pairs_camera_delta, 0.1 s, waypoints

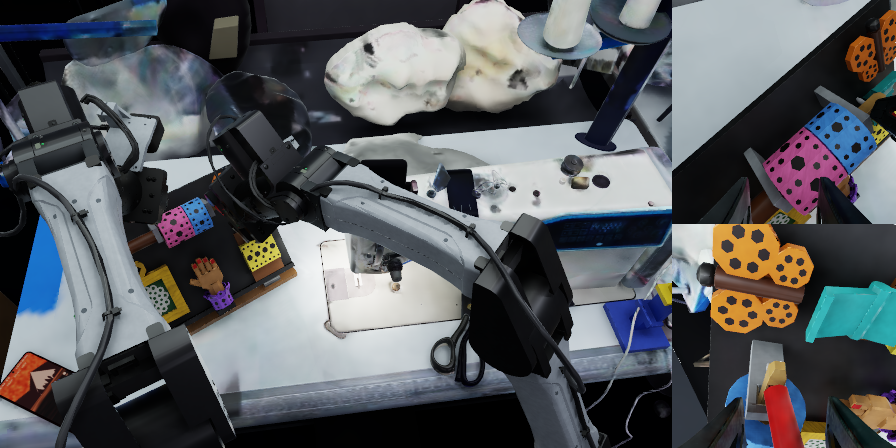R -161 -24 796, -58 9 81, 59 74 34, 41. L -251 -33 734, 6 5 100, 99 10 -7, 33. Camera 820, 0 -58 -81

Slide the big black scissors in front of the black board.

R: position x=-1 y=-3 z=-5 rotation rx=+0.8 ry=-1.2 rz=+0.1 grip=+1 | L: position x=+0 y=+0 z=-1 rotation rx=+0.2 ry=+0.1 rz=-0.4 grip=+1
